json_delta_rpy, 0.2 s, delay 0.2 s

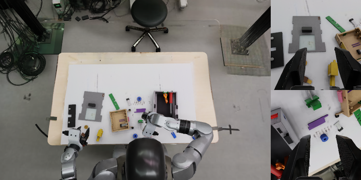R 234 -29 124, 25 29 -92, 25 90 35, 34. L 172 281 170, 81 -18 -56, -18 -98 7, 39. Camera 65 38 1115, 31 -1 -95, -1 -100 1

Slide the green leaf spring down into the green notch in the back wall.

{"right": {"position": {"x": -10.1, "y": 4.7, "z": -10.7}, "rotation": {"roll": -5.5, "pitch": -4.0, "yaw": 2.8}, "grip": 0.42}, "left": {"position": {"x": -0.1, "y": 0.3, "z": -0.3}, "rotation": {"roll": 0.0, "pitch": 0.0, "yaw": -0.2}, "grip": 0.48}}
